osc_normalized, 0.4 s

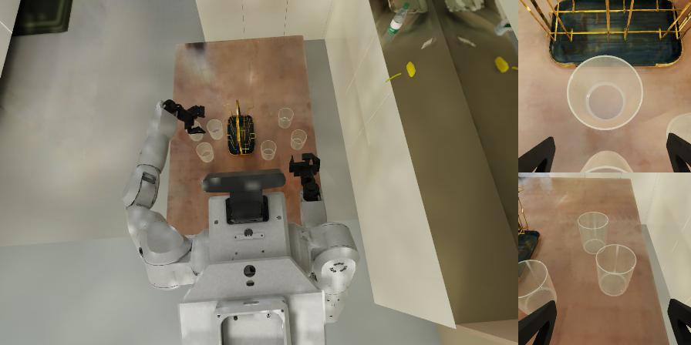R 439 -250 195, 92 0 -39, 1 -100 2, 89. L 679 221 130, -1 -61 -79, -100 0 1, 89. Camera -33 -21 1410, 32 -2 -95, -7 -100 -1

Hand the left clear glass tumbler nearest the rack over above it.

[0.000, 0.000, 0.000, 0.000, 0.000, 0.000, -0.98, -0.002, -0.068, -0.024, -0.006, -0.008, 0.006, -0.99]
